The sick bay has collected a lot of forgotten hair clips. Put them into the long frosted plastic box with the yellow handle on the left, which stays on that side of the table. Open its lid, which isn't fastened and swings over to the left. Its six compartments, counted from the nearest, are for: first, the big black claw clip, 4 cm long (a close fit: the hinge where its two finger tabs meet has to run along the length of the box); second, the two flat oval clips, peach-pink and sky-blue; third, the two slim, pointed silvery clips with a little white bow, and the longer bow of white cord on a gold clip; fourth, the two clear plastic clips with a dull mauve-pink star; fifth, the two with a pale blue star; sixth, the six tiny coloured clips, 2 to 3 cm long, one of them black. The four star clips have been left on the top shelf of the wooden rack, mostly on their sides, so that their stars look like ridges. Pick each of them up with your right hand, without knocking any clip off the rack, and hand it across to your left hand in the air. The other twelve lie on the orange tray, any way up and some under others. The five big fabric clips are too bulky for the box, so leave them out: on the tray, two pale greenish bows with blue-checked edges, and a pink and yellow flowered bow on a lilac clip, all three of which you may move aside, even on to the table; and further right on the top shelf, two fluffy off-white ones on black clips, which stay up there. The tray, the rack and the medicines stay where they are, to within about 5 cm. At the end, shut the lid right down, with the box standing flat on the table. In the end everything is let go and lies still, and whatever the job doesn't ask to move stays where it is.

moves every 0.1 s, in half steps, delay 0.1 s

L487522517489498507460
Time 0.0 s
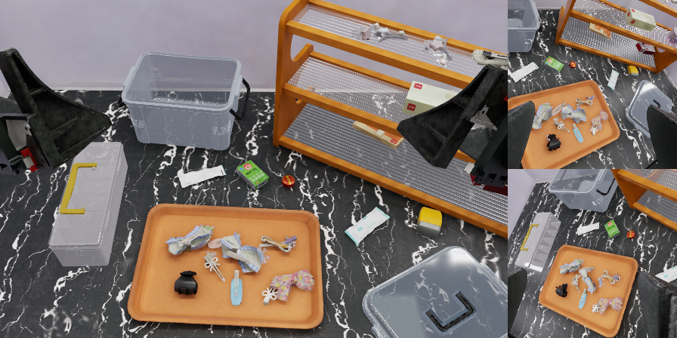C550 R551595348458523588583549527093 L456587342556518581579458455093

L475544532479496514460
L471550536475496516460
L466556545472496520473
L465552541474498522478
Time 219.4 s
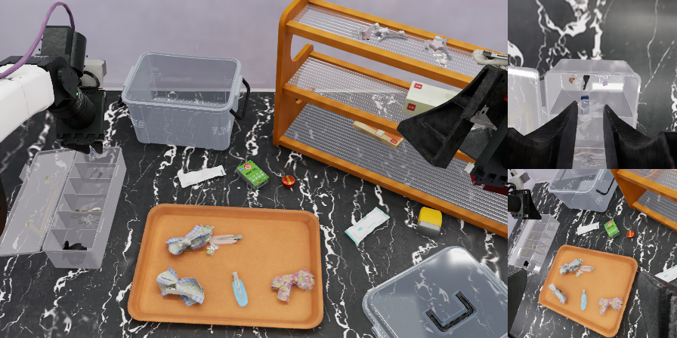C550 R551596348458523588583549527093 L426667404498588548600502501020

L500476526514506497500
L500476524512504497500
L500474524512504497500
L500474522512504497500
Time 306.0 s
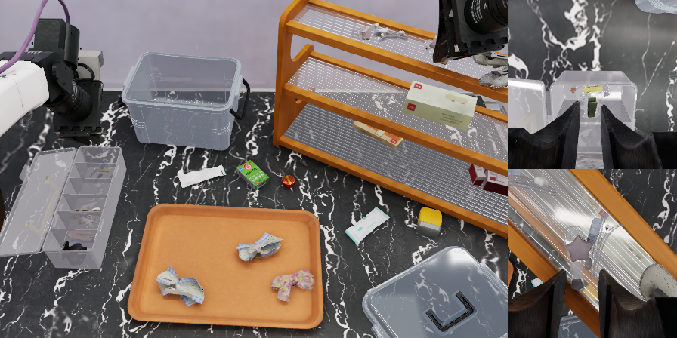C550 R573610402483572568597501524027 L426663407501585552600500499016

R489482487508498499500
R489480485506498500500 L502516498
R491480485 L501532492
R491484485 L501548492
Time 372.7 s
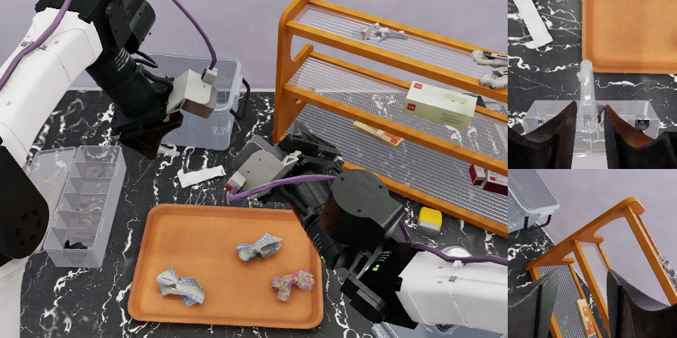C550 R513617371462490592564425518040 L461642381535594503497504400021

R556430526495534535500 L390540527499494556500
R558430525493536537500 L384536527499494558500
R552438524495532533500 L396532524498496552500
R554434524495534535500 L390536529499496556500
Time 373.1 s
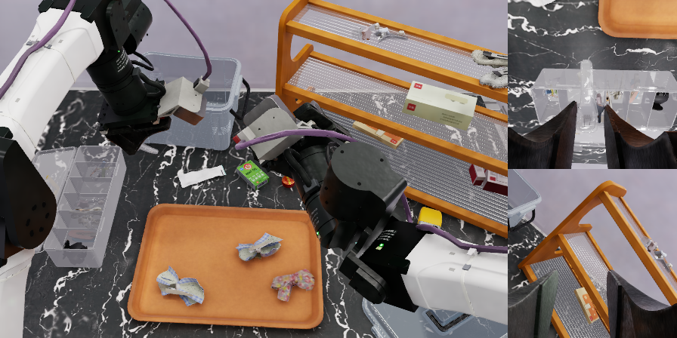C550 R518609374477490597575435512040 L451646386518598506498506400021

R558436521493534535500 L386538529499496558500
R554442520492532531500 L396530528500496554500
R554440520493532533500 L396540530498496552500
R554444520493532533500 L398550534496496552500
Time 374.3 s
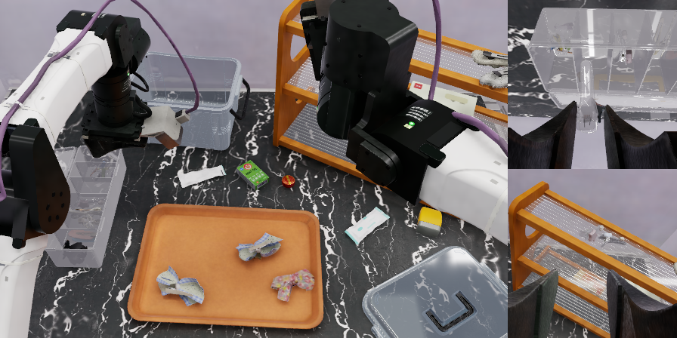C550 R535588386519504598595475482040 L433658395486599505497505400021

R536518551486532527500 L469498494495498514500
R536522551488530525500 L477500494497500510500
R536522551488530525500 L488502495497500508500
R532522550490528523500 L496504494
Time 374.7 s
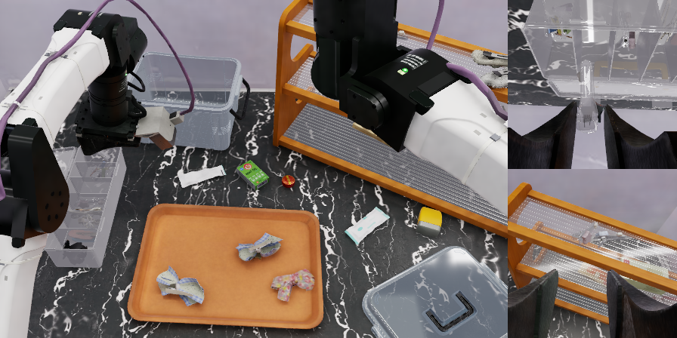C550 R538589394530514594595486472040 L429657395480598505498505400021

R530522548490528523500 L502506494
R530524544491526519500 L504508496
R529522542491526517500 L506508496
R529522538491524515500 L506506496
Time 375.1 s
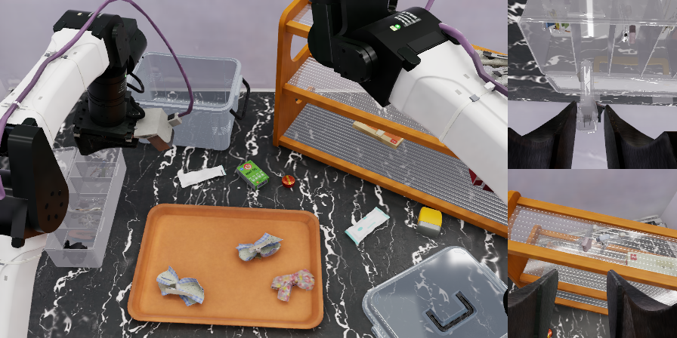C550 R540590400536521591593495464040 L428657395478598505498504400021

R529520536493522515500 L506504498
R527520534493520513500 L506502500
R527522532495520510500 L504498502
R521522534495518508500 L504498504
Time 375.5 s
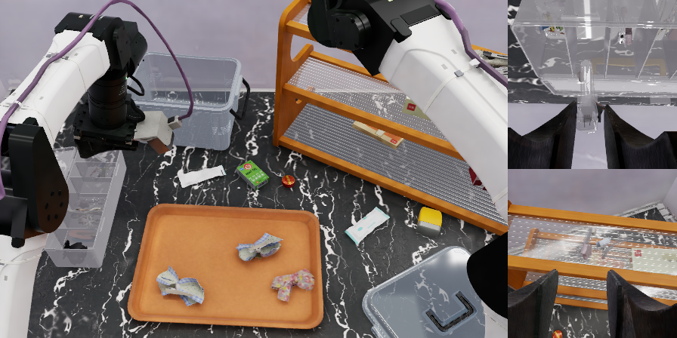C550 R543592405542528587590502456040 L428658394478598503498503400021

R517526537495516506500 L502498502
R515528539496512502500 L502498502
R513530539496510500500
R513528535498508500500
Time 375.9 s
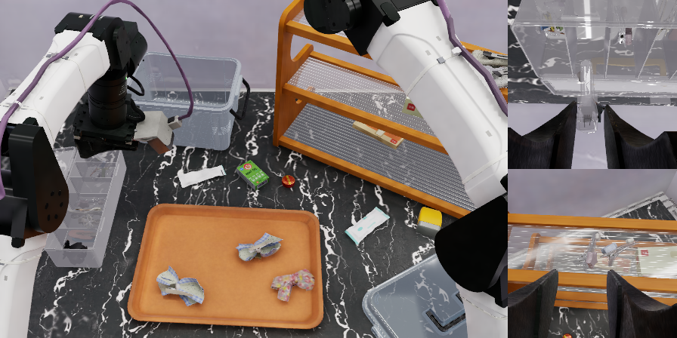C550 R543595410544531584588503452040 L428658394478598503498503400021

R509518533500506500500
R507516532
R506512530
R506512530
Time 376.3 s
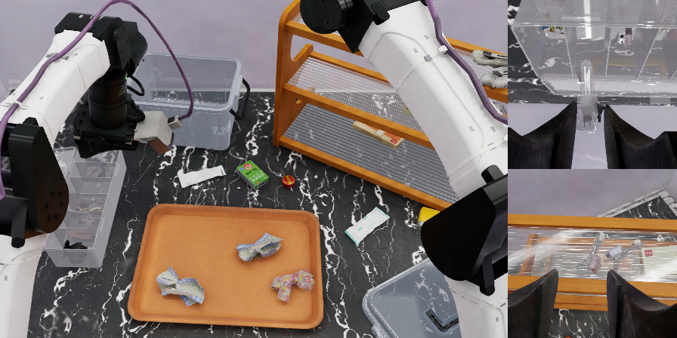C550 R542597413545532583587504451040 L428658394478598503498503400021

R508514529
R508514527
R510512523
R512508519
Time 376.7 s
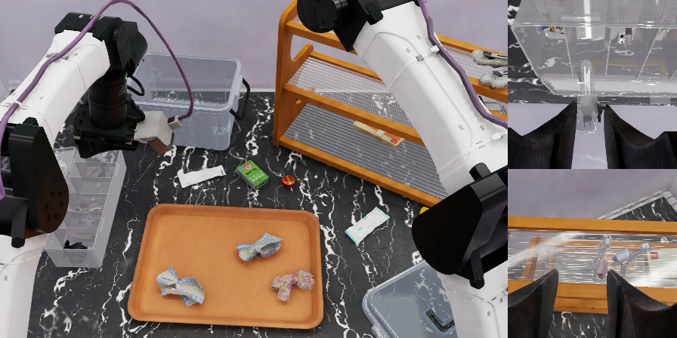C550 R542599415545532583587504451040 L428658394478598503498503400021

R511504515
R511502515
R511502515
R511504515
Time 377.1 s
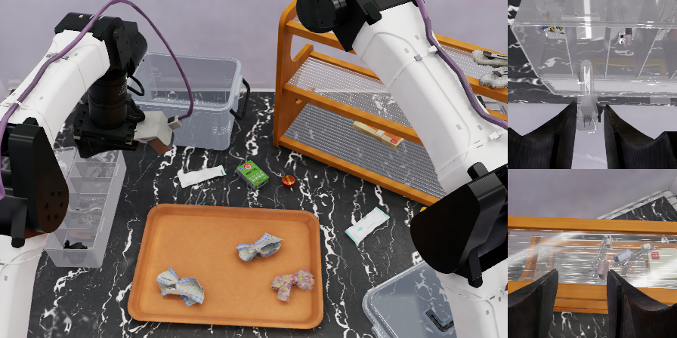C550 R542599415545532583587504451040 L428658394478598503498503400021

R511506513
R509504509
R502498506
R498494504
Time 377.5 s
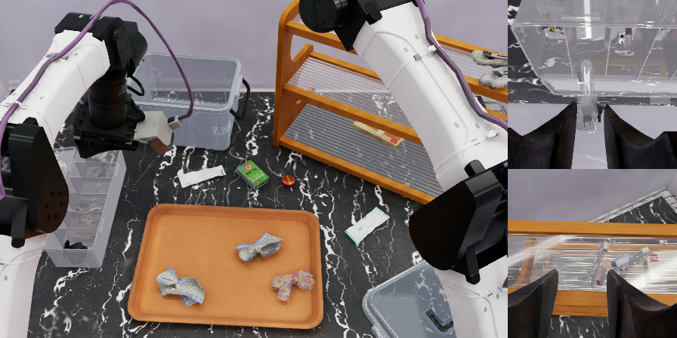C550 R543600417546533582587503450040 L428658394478598503498503400021

R498494502
R500496502
R500496500
R500496500
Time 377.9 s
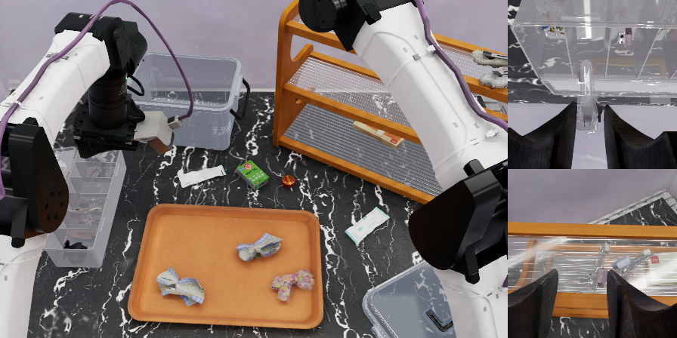C550 R543600417546532583587503450040 L428658394478598503498503400021

hold
hold
hold
R504506496496502498500
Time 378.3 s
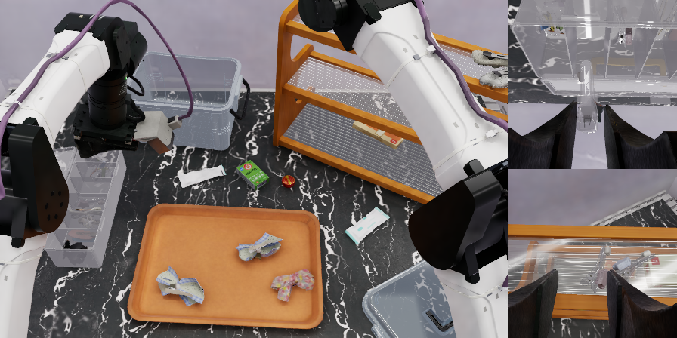C550 R543600417546532583587504450040 L428658394478598503498503400021

R508512495494502498500
R512522495490500497500
R513536493484500495500
R513540493484500495500
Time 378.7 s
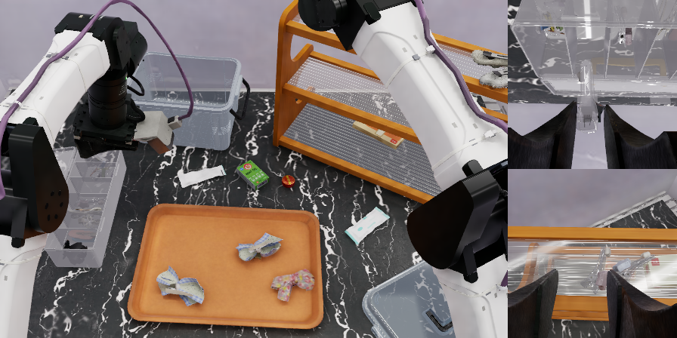C550 R544600417547531583586504450040 L428658394478598503498503400021

R514540495484500495500
R510540497486500497500
R506538498488498497500
R504542498488498497500
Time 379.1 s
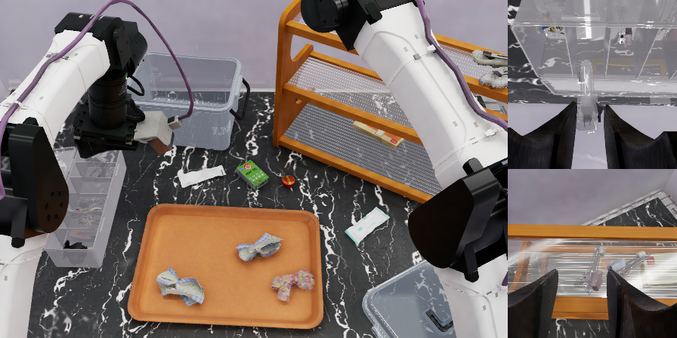C550 R545601417548533581586501449040 L428658394478598503498503400021

R504542500490498499500
R506522500
R506508500
R506494496502498506500 L500514500498500498500
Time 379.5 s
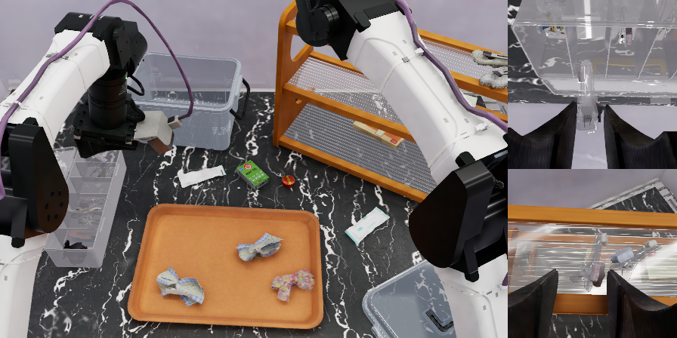C550 R545610419549536579586496448040 L428658394478598503498503400021

R505490492 L500532498496500498500
R507494491 L500548496494500498500
R505496492 L499564492490500499500
R505500494 L502562494490500499500
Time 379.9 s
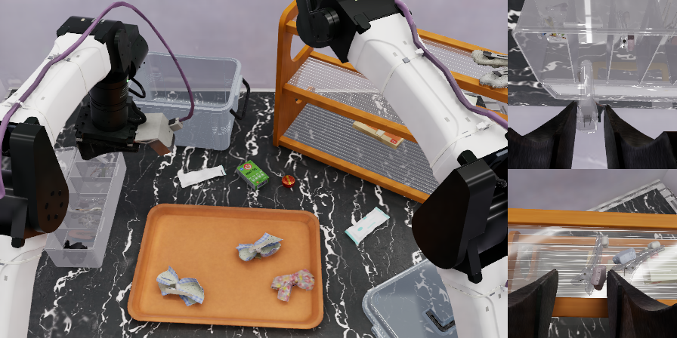C550 R545610419549535580585497448040 L428662394478598502498502400021

R505504494 L502556500494500498500
R507506491 L500552500
R507510491496496502500 L500554496492500501500
R507510489494496502500 L498546494492500501500
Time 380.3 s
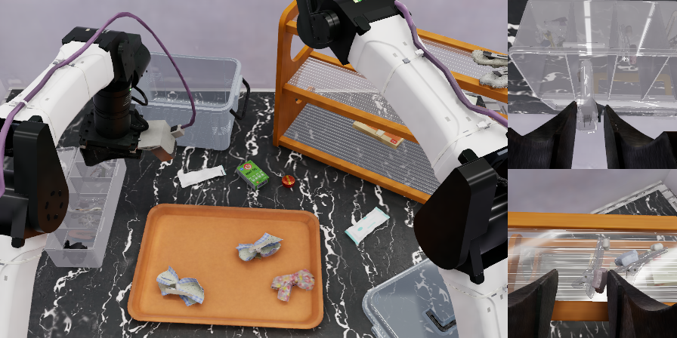C550 R545610419549534580585499448040 L429665395479598503498503400021

R507508489494496502500 L498538494492500501500
R507508489492496501495 L497538490490500501514
R507510489492496501495 L497536488490500501505
R507508489492496501495 L497536488488500501500
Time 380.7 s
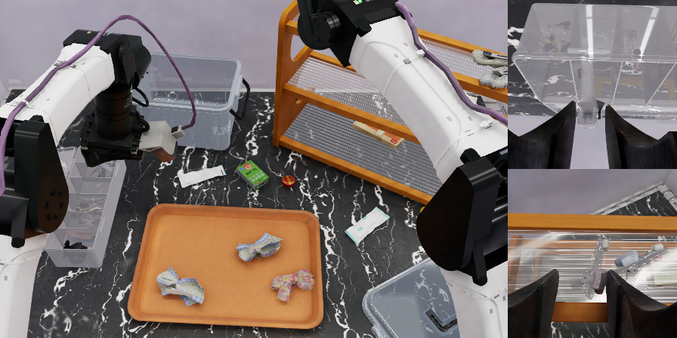C550 R546610420549534580585500448036 L429665396479598504498504400031

R505508488492496501495 L497536488488500501495
R503508488492496501495 L497532488490500501500
R503510490494496500495 L497524490492500501500
R499508492494496500495 L497510492
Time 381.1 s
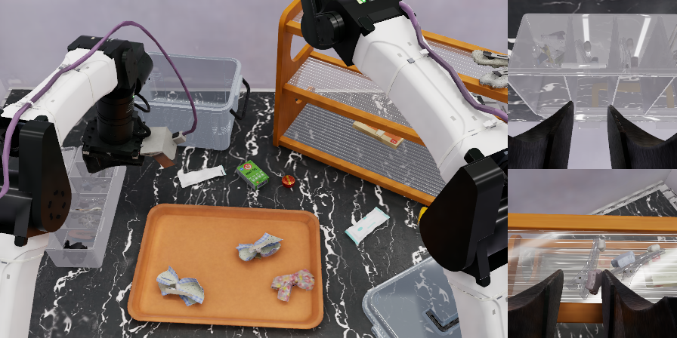C550 R546610419548535580586500449031 L428670394478598500498499400027

R499508492494498498495
R498508498496500498495
R498508498498500498508
R498506498
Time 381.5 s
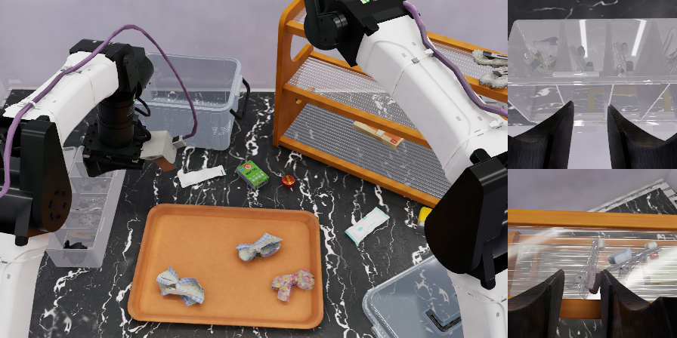C550 R546610418547536581586500449030 L429670394478598499498499400027

R498508500
R498508500 L500494504
R498506500 L500490504
R500506500 L498486506
R500506500 L501482510
R500506500 L501474510
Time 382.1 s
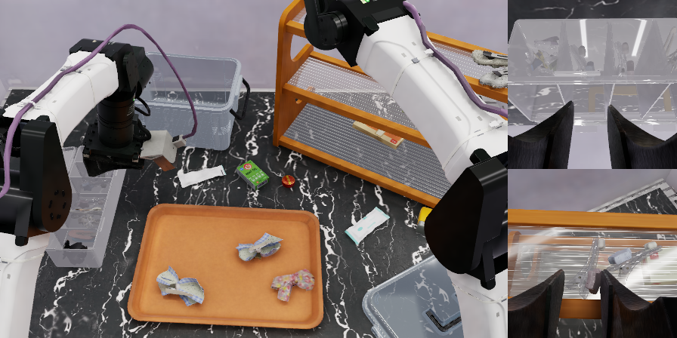C550 R546610418547536581586500449030 L429669395479598500498500400027

R500506500 L498470506
R502506500 L498466500
R502506500 L498464496
R500506500 L497462492500500500500
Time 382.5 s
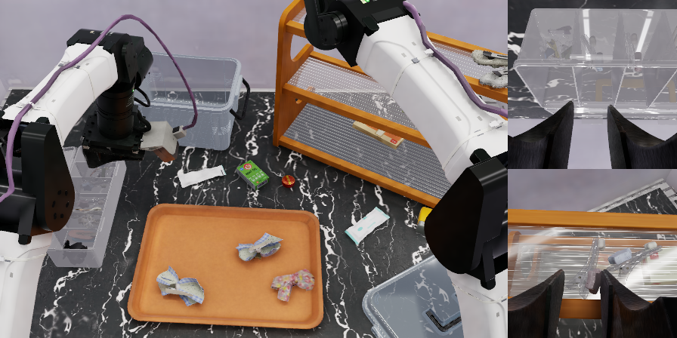C550 R546610418547536581586500449030 L429665397479598502498502400027

R500506500 L497462490502500500500
R500506500 L497464490
R502506500 L497460492504500500500
R502506500 L497454492506500500500
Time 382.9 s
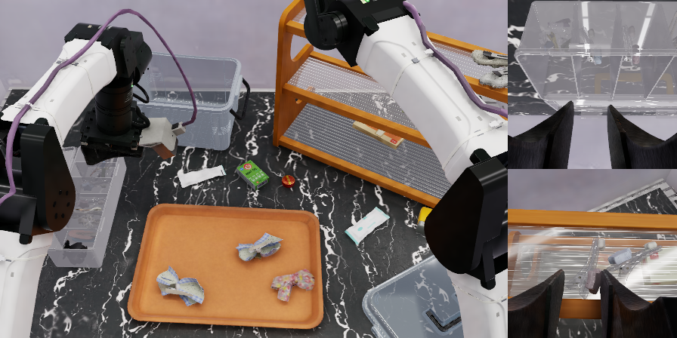C550 R546610418547536581586500449030 L429664396479598501498500400027

R500506500 L498448496510500499500
R500506500 L498444496512500499500
R500506500 L498438496512500499500
R502506500 L498442496512500499500
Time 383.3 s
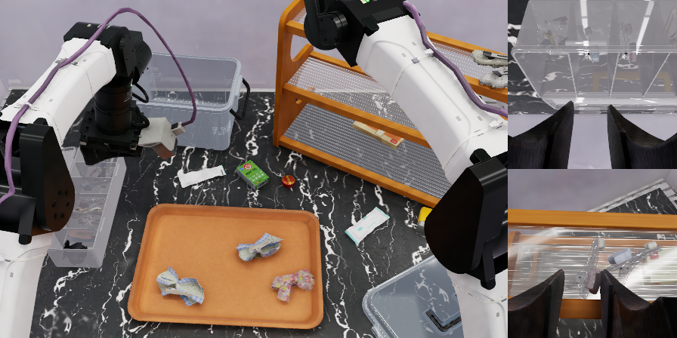C550 R546610418547536581586500449030 L429662396479598502498501400027

R502506500 L498450496510500499500
R500504500 L498458496508500499500
R500504500 L498460496506500500500
R500504500 L498462496506500500500
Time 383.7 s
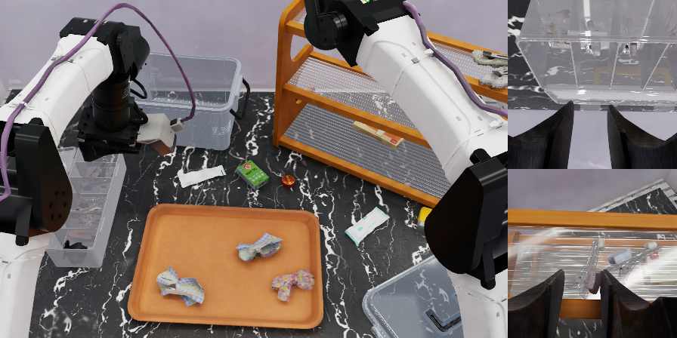C550 R546610418547536581586500449030 L429661396479598503498502400027

R502504500 L498464498506500500500
R502504500 L498468502508500499500
R500504500 L498478504506500500500
R500504500 L498492504
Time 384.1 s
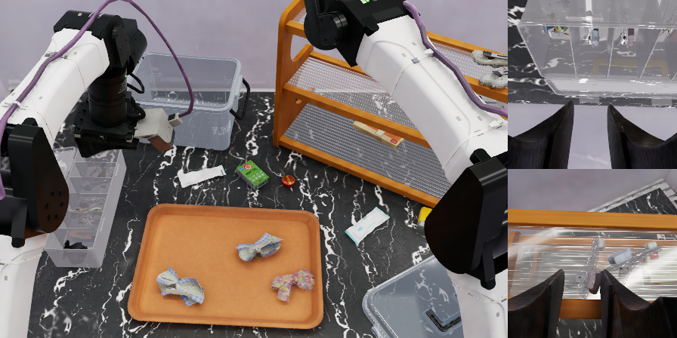C550 R546610418547536581586500449030 L429656395480598506498505400027

R500504500 L498504502
L498510502
L498510500
L500510500
L500510500
L500510500
L500510500
L500510500
L500510500
R502486494502500500500 L500510498
R503468490506500502500 L500510500
R505440482512500503500 L500510498
R508412475518500505500 L500510498
R508406473518500505500 L500508498
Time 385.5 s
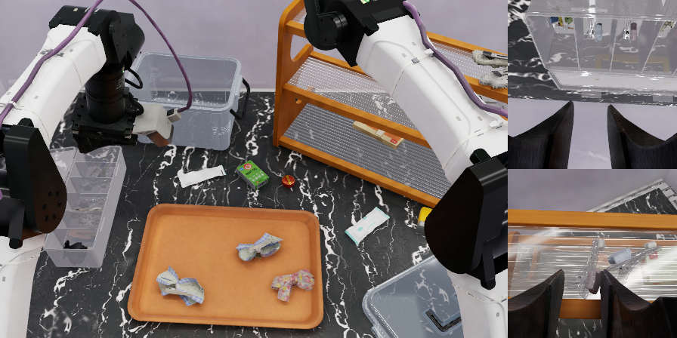C550 R547610418548535580586499449030 L429655395480598507498506400027

R509380463525500506500 L500508498
R510354455533498509500 L500508498
R507354459535498511500
R501358468537498515500
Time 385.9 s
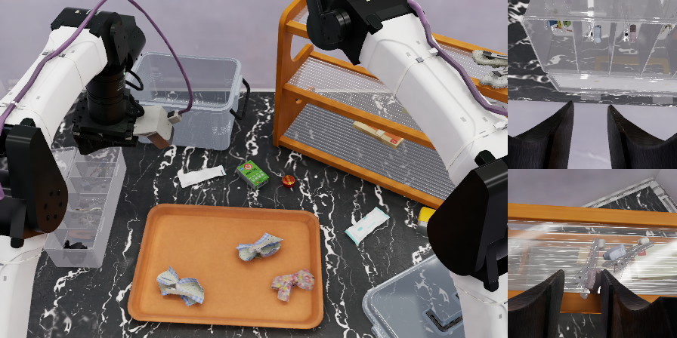C550 R549608414549536579586494449030 L429656395480598505498505400027

R501344466543498517500
R497352466543496515500
R497352462543492511500
R495356468545494512500
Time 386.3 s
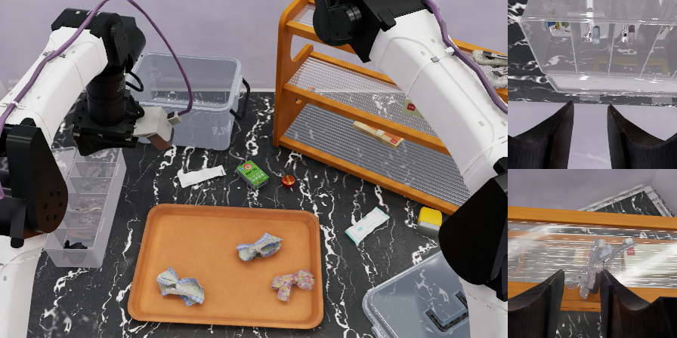C550 R549604411549535580586494450030 L429656395479598505498505400027

R494356474547492514500
R490360479549490514500
R488370479547488512500
R486370479547486512500
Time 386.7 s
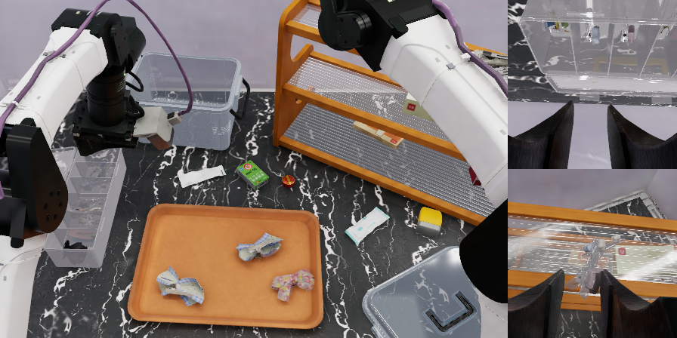C550 R550601407547532582588490454030 L428656395479598505498505400027

R484364481549484512500
R482364481549482514500
R480366480549480512500
R476366478549478512500
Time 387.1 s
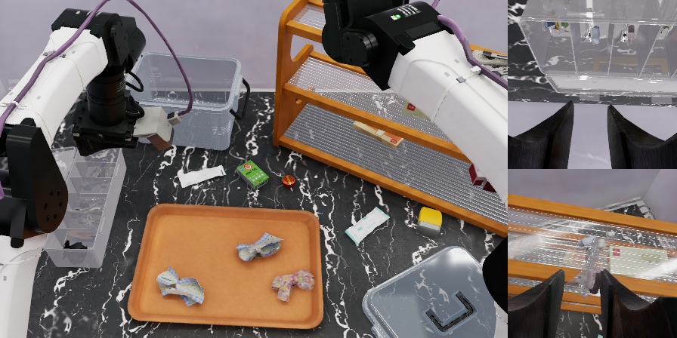C550 R550600405545528585589487457030 L428656395479598505498505400027

R474368474549474510500
R472366472549472510500
R467368467551468506500
R463368463552464504500
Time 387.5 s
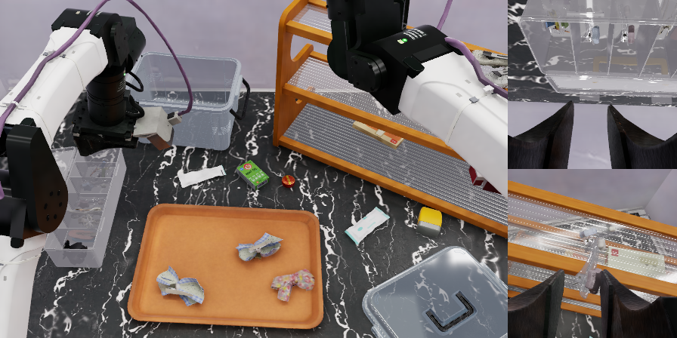C550 R549600401537524590592482466030 L428656395479598505498505400027

R456372455554460502500
R452370452556458499500
R459364465553466506500
R468360478551476514500
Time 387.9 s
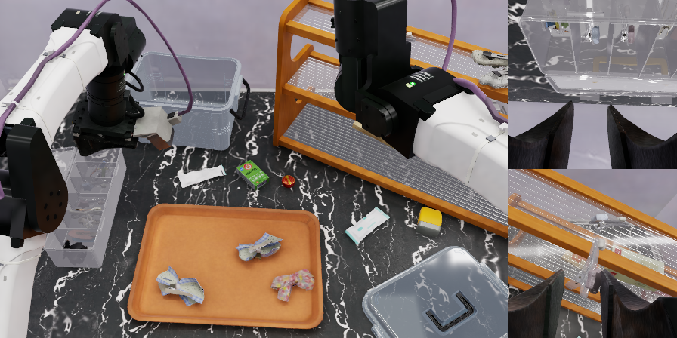C550 R544602395524518595594473481030 L428656395479598505498505400027

R477358492548484520500
R472374474547476514500
R462386455548464504500
R451392438550454496500
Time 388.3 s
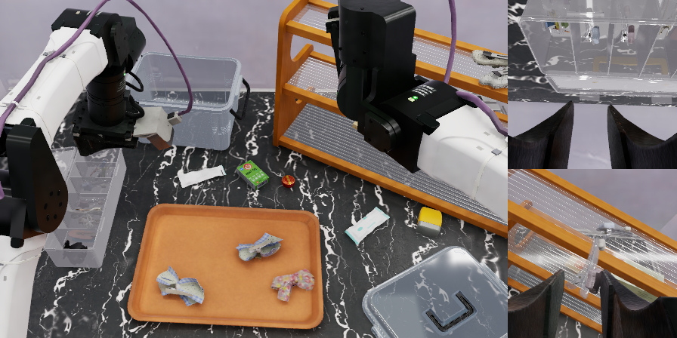C550 R543601394519514597594470486030 L428656395479598505498505400027

R443382434554450494500
R452364454555460506500
R466360471551472514500
R464370471551470512500
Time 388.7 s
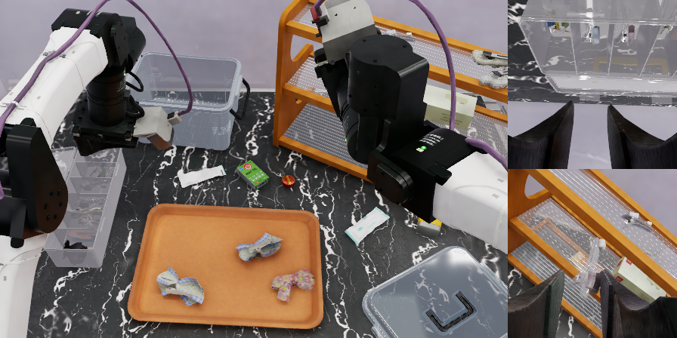C550 R537604387502510599591459502030 L429656395479598505498505400027

R457388459550462504500
R448404448550454496500
R439402445552448494500
R438394453554448498500 L523484486501500488500
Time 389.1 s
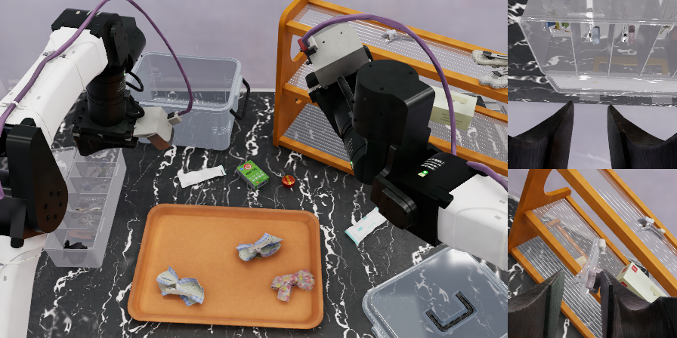C550 R534609384490509599585450513030 L429656395479598505498505400027

R438392457554450500500 L548468474500500476500
R445388462553456506500 L558460467500500470500
R443390464553456506500 L573442460501500462500
R443394464552454504500 L582434453501500458500
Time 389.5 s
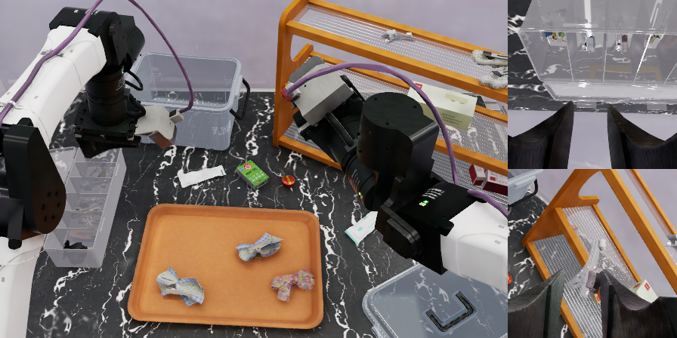C550 R528615380471508596575439527030 L431655393487599504498504400027

R447390466553458508500 L581440453501500460500
R447394466553458506500 L588442451498500456500
R445394466553456506500 L592444446496500452500
R451392470551462508500 L580456449494500456500
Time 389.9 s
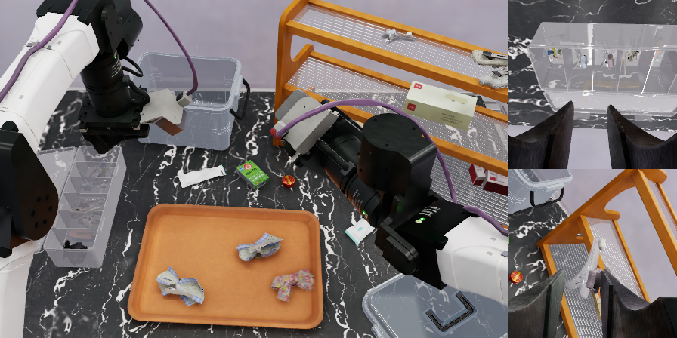C550 R521621376454508589561431538030 L442647388506600506498506400027

R448400472548460504500 L586458445490500455500
R446408474548458502500 L592458442490500453500
R450410476546462504500 L584462447490500457500
R450422476546460502500 L590458443488500455500
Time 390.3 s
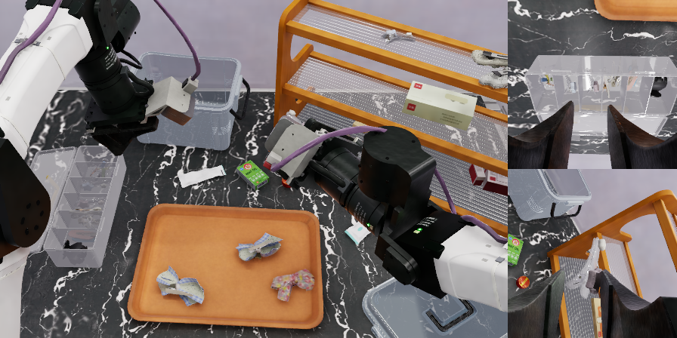C550 R515624373441509580548424544030 L451643382524597502497503400027

R448424474546458500500 L596452444488500453500
R452414478546462504500 L588456449488498457500
R450416480546462502500 L592454442486498455500
R448420480546460502500 L593452440484498451500
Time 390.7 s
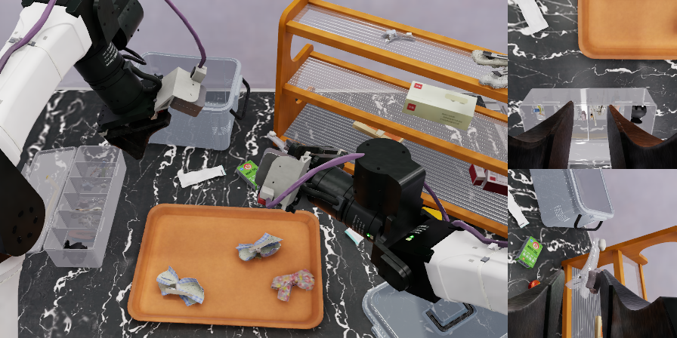C550 R510631370430513570533419548030 L461638376539592499497500400027

R452418482545464504500 L586454449486498455500
R452426482544462502500 L592448450490500451500
R450428480544460500500 L596448450492500450500
R455422484544462502500 L591450455492500452500
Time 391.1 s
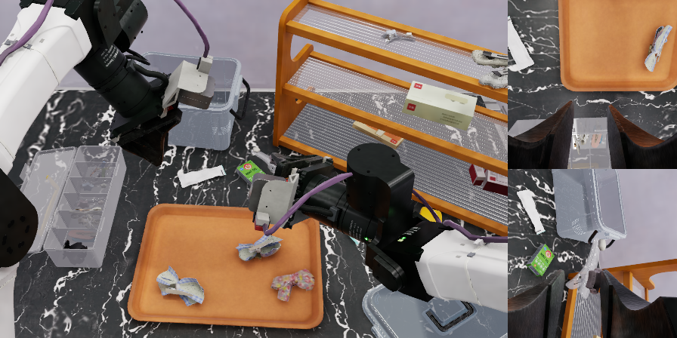C550 R506636368422517561519415549030 L469635370553585494497495400027

R451428484544462502500 L570456468497500462500
R453428484542462503500 L551464484498500472500
R451430486540464503500 L533476491498498480500
R459418491539470507500 L528482494497500486500
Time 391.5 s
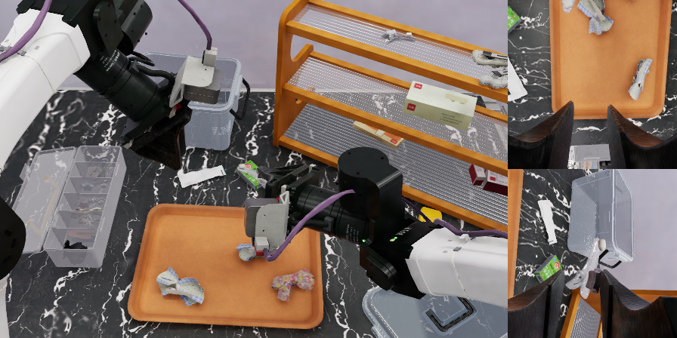C550 R501642365415523548502411546030 L476631366563577494496495400027

R461412495537474509500 L524484494497500488500
R462406497537476511500 L521482492497500488500
R460404499535476513500 L520482494497500490500
R460404503535478513500 L516484497499500492500
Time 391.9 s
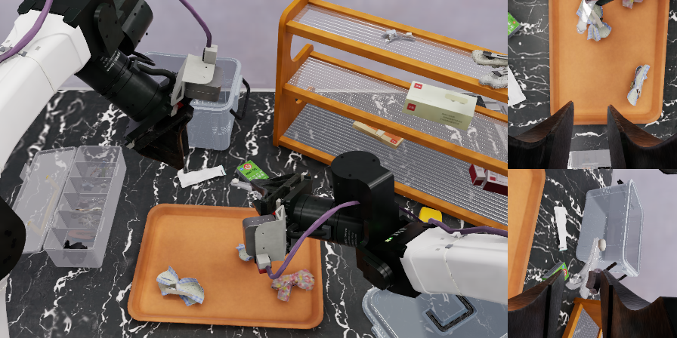C550 R500646363413527542494411545030 L477631366565576493496493400027

R460400505533478515500 L510488499
R458398505535480515500 L504492502
R458398507533480515500 L500494502
R463394509534482517500 L498496502
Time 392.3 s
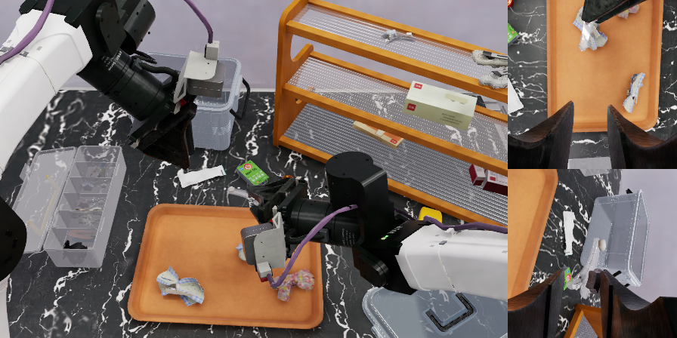C550 R498649362412531537487410542030 L479630365567573492496492400027

R463390509532484522500 L498496502
R465388509530486524500
R467386511530488524500
R467386511530488524500
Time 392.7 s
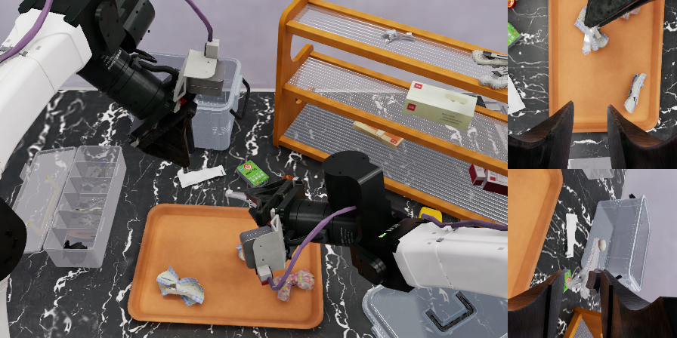C550 R498649362412532535484410541030 L479629366568573492496493400027

R467386511530488524500
R471390510528490524500
R479410508524494520500
R488432503519496516500
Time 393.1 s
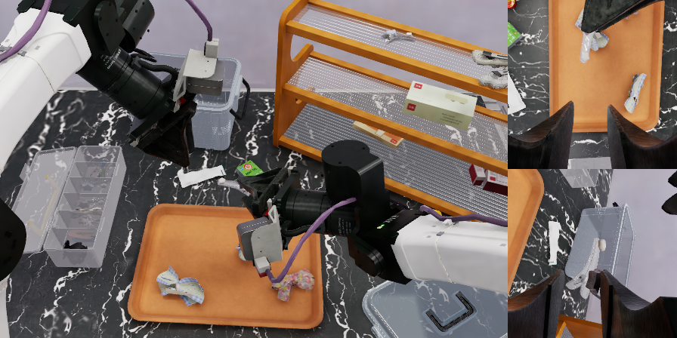C550 R495643363410526534487408536030 L479629366568573493496493400027

R494450500515498513500
R496466500511500509500
R498480502506502505500
R500496502
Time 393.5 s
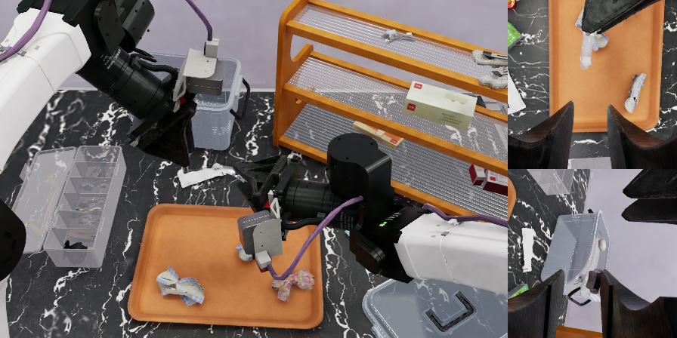C550 R493635363407518533492405529030 L479629366568573493496493400027

R502506502
R504510502
R504510502
R504512502
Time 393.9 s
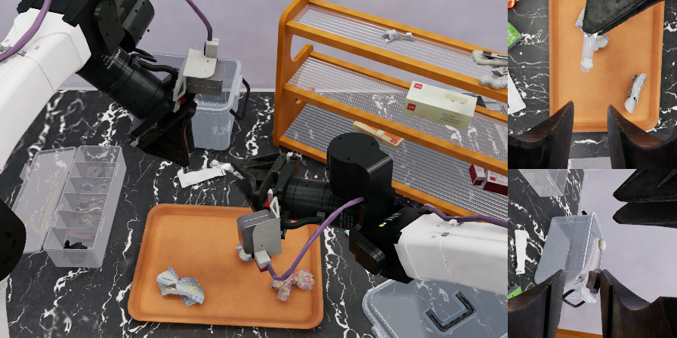C550 R493634363407516533493404527030 L479629366568573493496493400027

R502510502
R502510500
R502510500
R502510500
